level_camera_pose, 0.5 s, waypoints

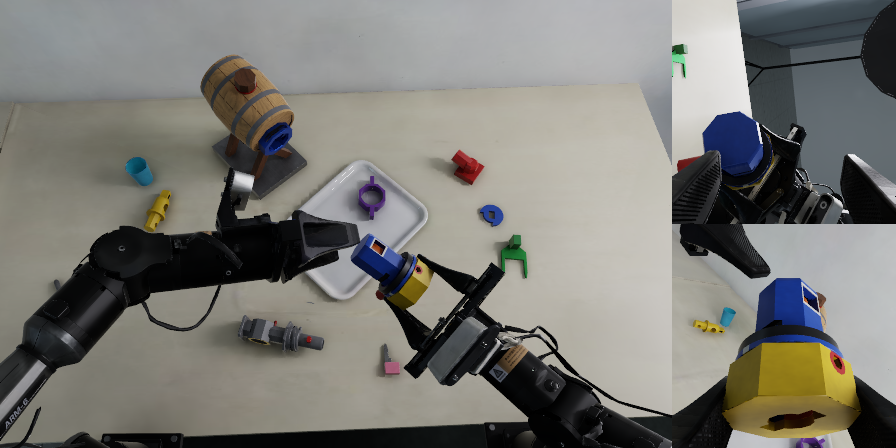R 91 582 203, -70 8 71, 61 -45 65, 62. L -2 508 224, 94 26 23, 29 -95 -13, 72. Camera 857, 0 90 44, 100 0 0
R523645301430508571561455565062 L499627306594526523529405487072

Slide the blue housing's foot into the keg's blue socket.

R520660316445524580567455559049 L504622314594520526525405482073
